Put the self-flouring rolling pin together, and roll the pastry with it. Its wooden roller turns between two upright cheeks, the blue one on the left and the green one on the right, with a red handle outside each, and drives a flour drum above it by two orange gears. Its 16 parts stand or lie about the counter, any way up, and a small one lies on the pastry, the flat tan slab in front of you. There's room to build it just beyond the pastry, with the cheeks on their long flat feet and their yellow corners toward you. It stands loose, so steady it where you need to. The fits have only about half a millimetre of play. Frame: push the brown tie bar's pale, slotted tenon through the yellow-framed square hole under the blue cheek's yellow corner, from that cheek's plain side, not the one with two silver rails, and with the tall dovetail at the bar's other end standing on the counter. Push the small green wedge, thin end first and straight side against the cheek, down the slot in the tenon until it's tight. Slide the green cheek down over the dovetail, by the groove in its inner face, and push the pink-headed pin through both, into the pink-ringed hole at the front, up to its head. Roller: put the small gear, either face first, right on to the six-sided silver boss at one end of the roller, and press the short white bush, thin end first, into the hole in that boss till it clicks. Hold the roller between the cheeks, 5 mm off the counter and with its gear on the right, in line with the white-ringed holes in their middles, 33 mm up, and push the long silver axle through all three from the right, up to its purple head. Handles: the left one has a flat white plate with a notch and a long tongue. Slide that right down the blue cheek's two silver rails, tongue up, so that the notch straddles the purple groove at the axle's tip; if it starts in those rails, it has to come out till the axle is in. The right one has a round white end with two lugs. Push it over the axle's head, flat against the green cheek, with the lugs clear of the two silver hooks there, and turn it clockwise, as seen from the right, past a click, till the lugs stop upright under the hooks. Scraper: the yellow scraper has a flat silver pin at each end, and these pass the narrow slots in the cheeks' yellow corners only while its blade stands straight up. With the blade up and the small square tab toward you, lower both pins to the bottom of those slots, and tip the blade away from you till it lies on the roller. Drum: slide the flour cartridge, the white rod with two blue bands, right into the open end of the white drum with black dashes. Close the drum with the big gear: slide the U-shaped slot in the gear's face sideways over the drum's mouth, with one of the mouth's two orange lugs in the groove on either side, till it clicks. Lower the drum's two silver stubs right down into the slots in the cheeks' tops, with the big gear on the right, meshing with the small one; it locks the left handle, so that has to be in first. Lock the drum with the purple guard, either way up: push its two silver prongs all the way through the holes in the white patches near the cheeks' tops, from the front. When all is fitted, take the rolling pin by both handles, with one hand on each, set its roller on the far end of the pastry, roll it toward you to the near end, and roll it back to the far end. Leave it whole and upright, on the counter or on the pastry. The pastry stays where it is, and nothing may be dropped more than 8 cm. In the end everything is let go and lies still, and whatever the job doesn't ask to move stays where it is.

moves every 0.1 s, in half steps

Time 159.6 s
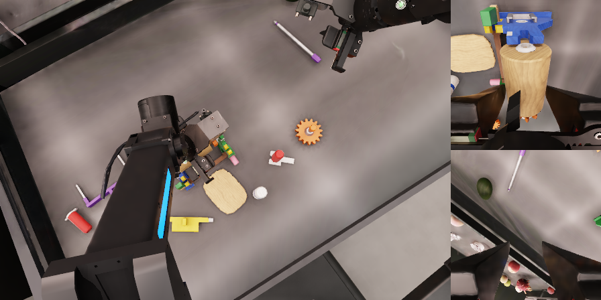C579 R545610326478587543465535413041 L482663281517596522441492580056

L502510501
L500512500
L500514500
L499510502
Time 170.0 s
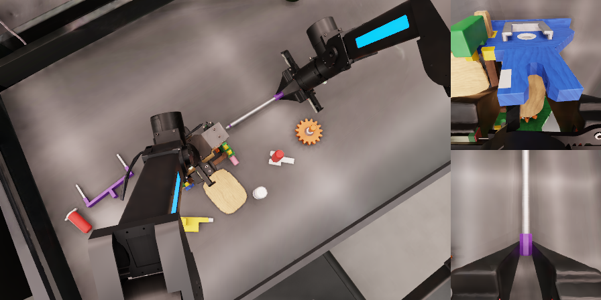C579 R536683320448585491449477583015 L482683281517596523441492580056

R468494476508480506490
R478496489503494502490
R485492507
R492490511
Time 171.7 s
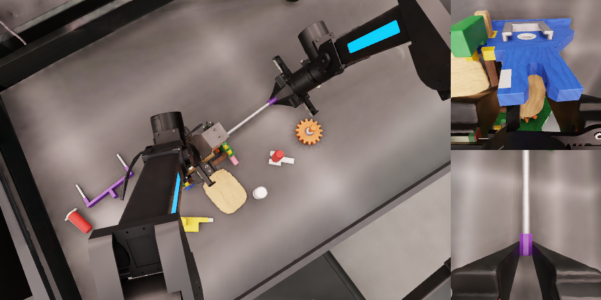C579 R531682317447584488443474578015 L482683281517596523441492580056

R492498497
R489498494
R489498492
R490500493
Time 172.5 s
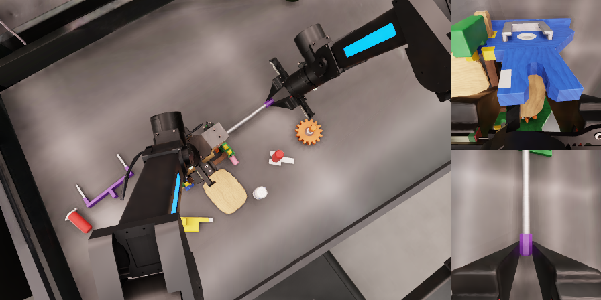C579 R529682315446584489443474578015 L482683281517596523441492580056

R490500493
R490500490
R487500490
R487500490
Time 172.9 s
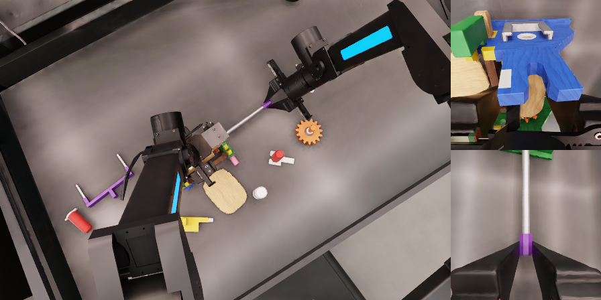C579 R527682314446584489443474578015 L482683281517596523441492580056

R488500489
R487500490
R489500492
R489500494
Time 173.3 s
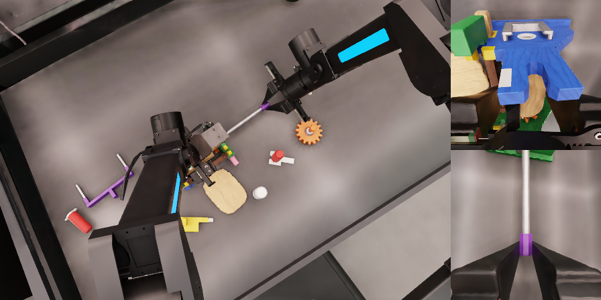C579 R526682313446584489444474578015 L482683281517596523441492580056

R491500496
R492500497
R494500498
R497500498
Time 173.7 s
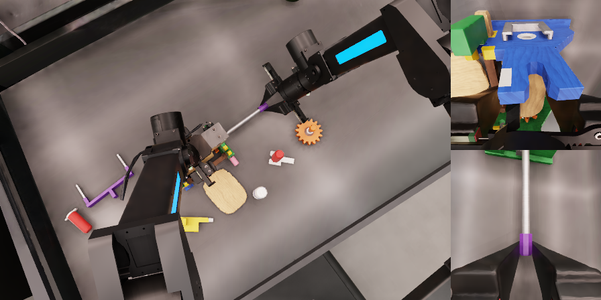C579 R525682312446584489443474578015 L482683281517596523441491580056

hold
hold
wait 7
R490500493
R479502485
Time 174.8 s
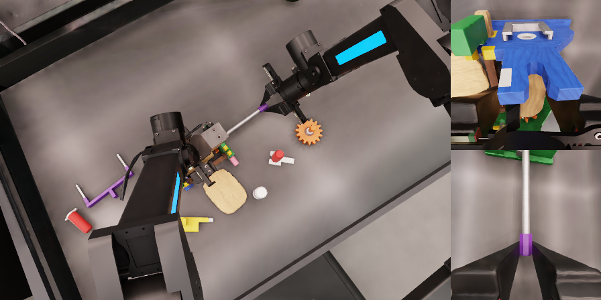C579 R524682311447584489443474578015 L482683281517596523441492580056

R462500474
R451500466
R448500466
R449498465
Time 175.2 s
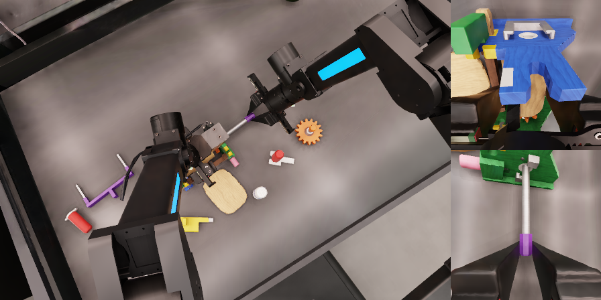C579 R515682304447584489442474577015 L482683281518596522441492580056

R449498465
R449498465 L498500503
R451500466
R454500468
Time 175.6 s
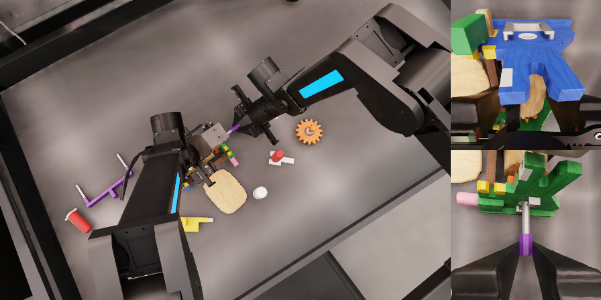C579 R505682298447584490443474578015 L482683281517596522441492580056

R468500476
R473498483 L503500502
R479498485 L506500502
R486500489 L506500502
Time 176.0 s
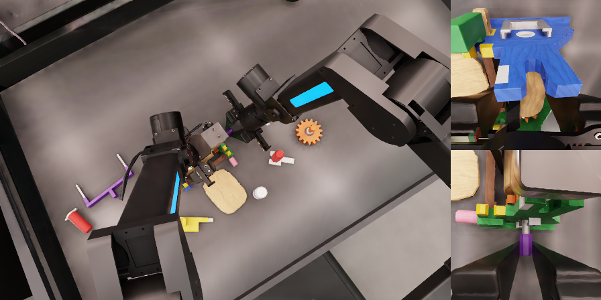C579 R501682295448585491443473578015 L482683281517596523441492580056

R495500494
R496500495
R498500496
R497500498
R498500496
R498500496
R497500498
R495500496
R498500496
hold
R498500496
R497498498
hold
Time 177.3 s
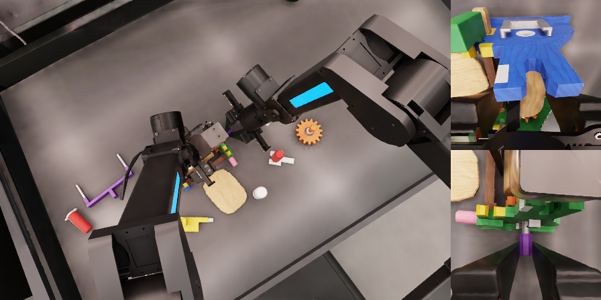C579 R501682295447585490443474578015 L482683281517596523441492580056

hold
hold
R497500498
R495500496
R492500494
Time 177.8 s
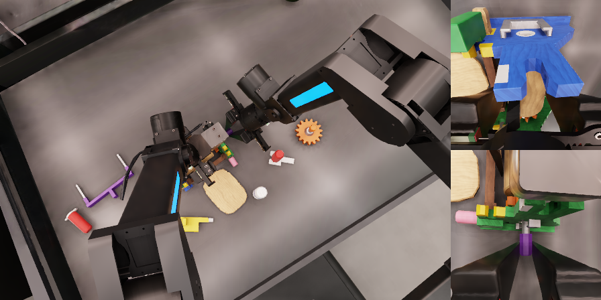C579 R501682295447584490443474578015 L482683281517596523441492580056

R487500490
R484500488
R482500487
R491500496
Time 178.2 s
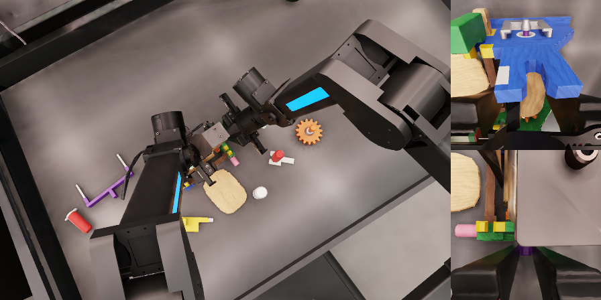C579 R499682293446584489443474578015 L483683281517596523441492580056

R494500498
R494500498
R494500498
R494500498
R496500499
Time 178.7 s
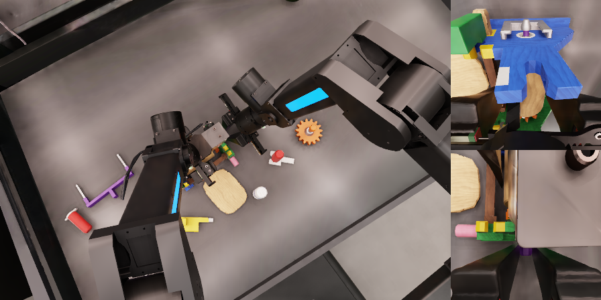C579 R498682292446584489444474578015 L482683281517596523441492580056

R496500499
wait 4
R497500500
R496500499
R495500496
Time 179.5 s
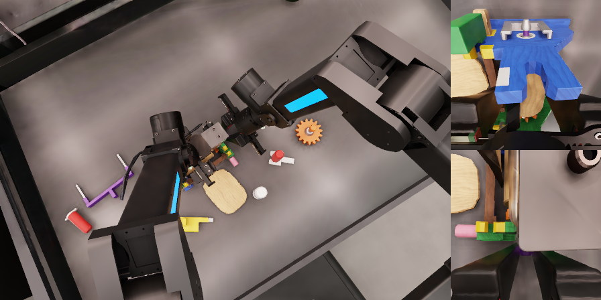C579 R498682292447584489444474578015 L482683281517596523441492580056

R492500497
R492500497
R494500495
R494500495
R492500497
R494500498
R495500496
R495500496
R492500497
R494500495
R495500496
R494500498
R494500495
R494500495
R497500500
R499500502
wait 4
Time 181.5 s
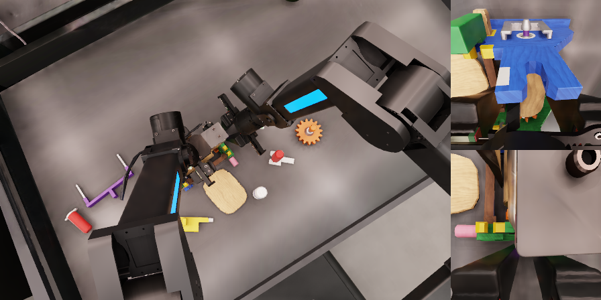C579 R498682292447584490444474579015 L482683281517596523441492580056

R499500502500500500514 L500500500501498498514
R499500502500500500512 L500500500500498500507
R502500501500500500509 L498500499499500502505
R511504506 L468508486493496512500
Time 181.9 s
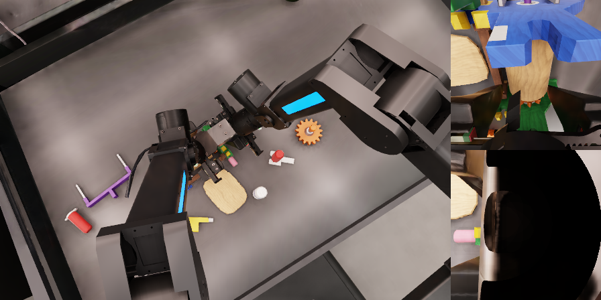C579 R496681292446583489443473578026 L487682284523594526442492581063

R512506504 L461510481492494511500
R512506504 L469508485494496511500
R512506504 L484506491497498508500
R510504503 L491494496
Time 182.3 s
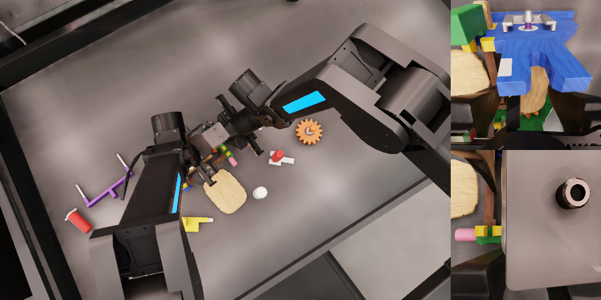C579 R497682292446584489443474578026 L483683281518596523440492580063

R506504502 L492484497
R503502502 L492468494
R502502504 L489456492
L482442491
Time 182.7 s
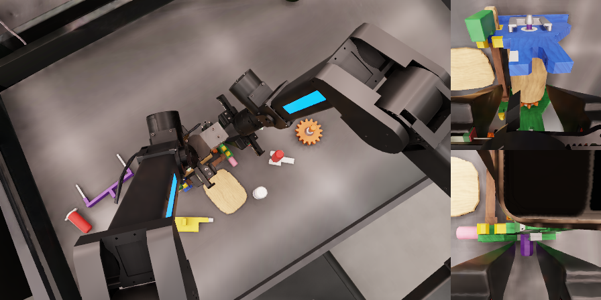C579 R497682292447584489444475579026 L482676279517596523440492580063

L481434489
L465428484503496502500
L449426482502492504500
R504492501 L419424478504484508500
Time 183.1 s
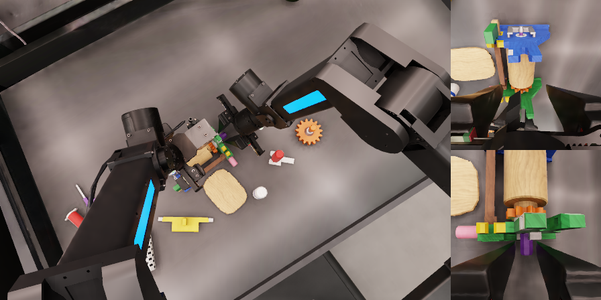C579 R497682292447584489444474579026 L476664277516596525438490578063

R509484502 L403420473506478512500
R519464504503496500500 L392420465508476513500
R525448506504494498500 L390420464509474514500
R546440499508480489507 L391422452509472514500
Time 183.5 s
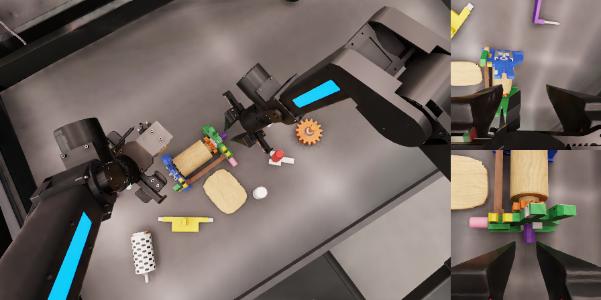C579 R502677292449585489442475578026 L456648270504595530428482567063

R566440489513468480507 L393422446508472516500
R590454472514448468510 L400422436508472516500
R608468458512432460507 L405422430508470516500
R613490452507424460500 L409424421507470518500
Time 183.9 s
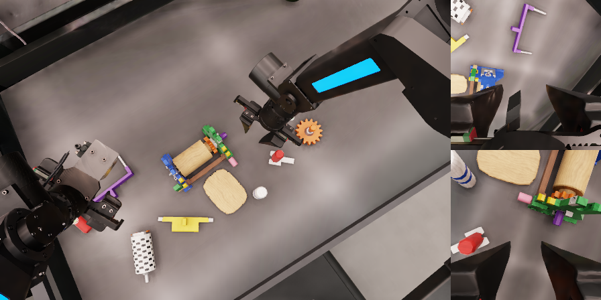C579 R519668287472594483415484551039 L435630256487593535419470550063

R608506451500424463500 L413426416507470518500
R583514462496440475500 L424434414505472516500
R560516472496456482500 L436440415505472516500
R531510485496478492500 L455456437505478514500
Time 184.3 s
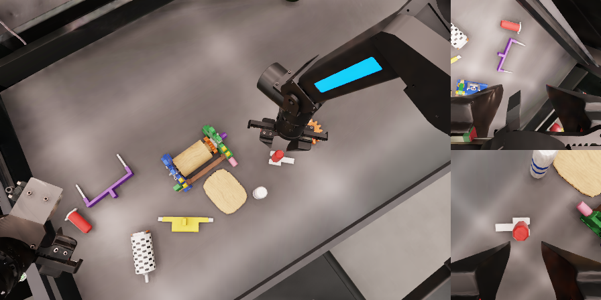C579 R533670281494597475402498519039 L422618239472590533415461534063

R513502492498492496500 L468468456504484508500
L484484481502492504500
L493494492
hold
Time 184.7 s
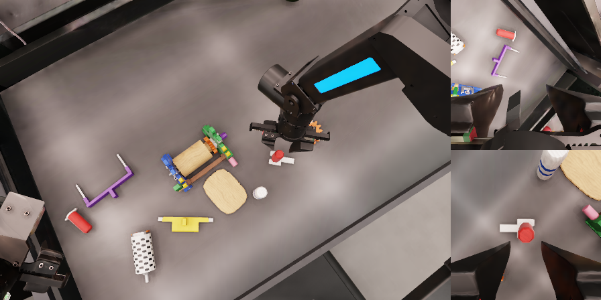C579 R534670281495597475401499517039 L419615235468589533414458530063

hold
L497496500
L497496500
hold
hold
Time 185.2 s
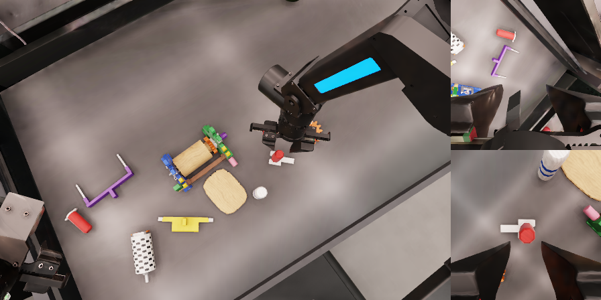C579 R534670281495597474401500517039 L419615235468589533414458530063

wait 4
R497506498
R495514494
R494528491
R496538489
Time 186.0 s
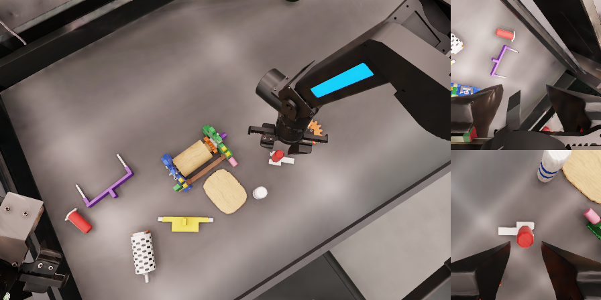C579 R533673279496597475401500516039 L419615235468589533414458529063

R497536490
R495530494
R495522496
R497516498
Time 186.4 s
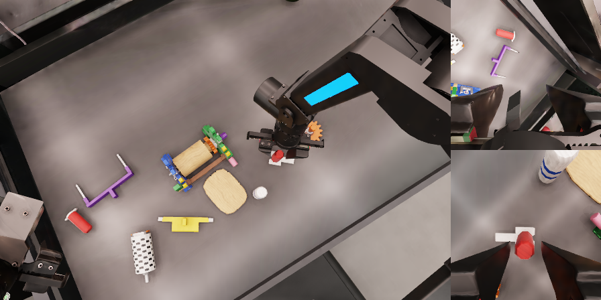C579 R533677278496597475401500516039 L419615235468589533414458529063

R498510499
R500506500
R500506500
R498506499
R500504500
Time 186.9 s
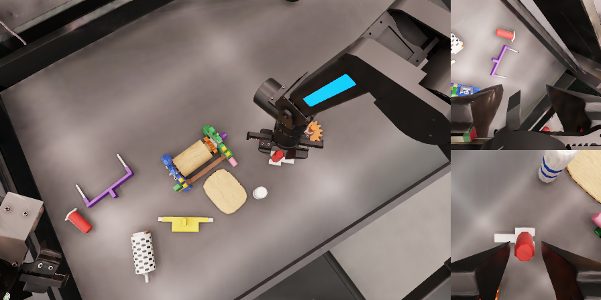C579 R533678278496597475401500516039 L419615235468589533414458529063

hold
hold
R500502500499500502461
R500500500499500502461
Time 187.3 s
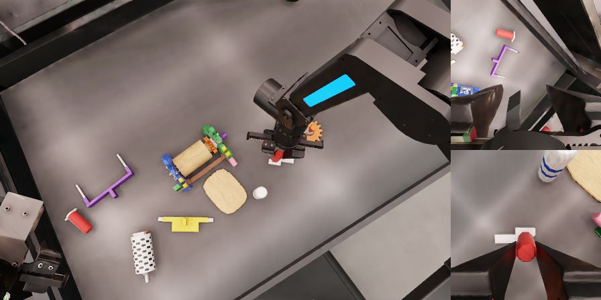C579 R533679278495597475401500517023 L419615235468589533414458529063

R500500500500500500477
R500500500500500500478
R500500500500500500478
R500500500500500500478
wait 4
R500490500 L510510510503494492493
R500482500 L520518520509488484493
R498464499500494503490 L535536536512474467491
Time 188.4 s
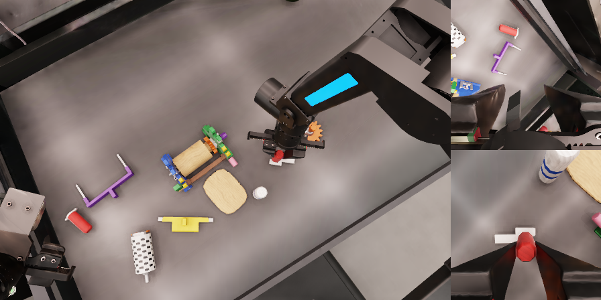C579 R533677278495597475401500517023 L421617238471589534410462523055

R493454500501486506490 L546548546516460455494
R486456499503466512490 L562558548514448443491
R479462495507450518490 L570564547512442437494
R473470490509430524490 L574564545506438435491
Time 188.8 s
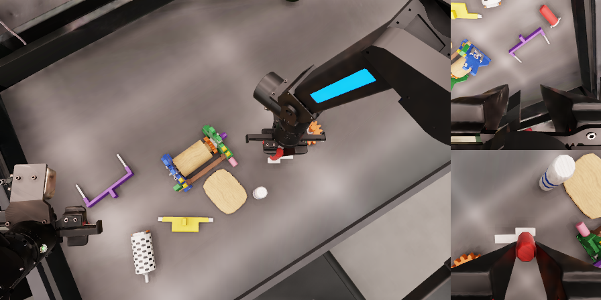C579 R532670278494597476400494500023 L430626246488593536401489495046

R465476494513418529490 L575562543501438434494
R462480494516414532490 L577560537496436435500
R462478494518412533490 L578560533490436436500
R460478493518410533490 L580558527484436438500
